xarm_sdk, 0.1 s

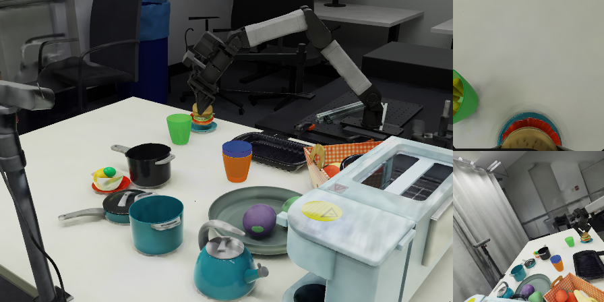R 353 -438 71, 38 -47 -80, -78 -63 0, 60. Camera 1520 576 614, -72 -56 -41, -62 79 0
arm.set_servo_cartesian([352.9, -438.4, 71.4, -179.9, -37.2, -50.9])
arm.set_gripper_position(691)

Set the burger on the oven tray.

arm.set_servo_cartesian([352.8, -438.4, 76.0, -179.9, -37.5, -50.9])
arm.set_gripper_position(578)
